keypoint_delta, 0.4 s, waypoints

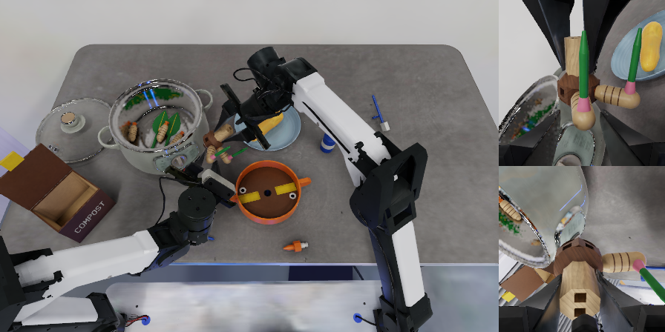R -66 565 387, -73 68 -12, 57 50 -65, 26. L -94 580 326, 7 23 97, 70 68 -21, 34. Camera 739, 0 88 47, 100 0 0

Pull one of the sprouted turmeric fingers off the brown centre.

R500500500515513484485487517 L500498501476479506525526491
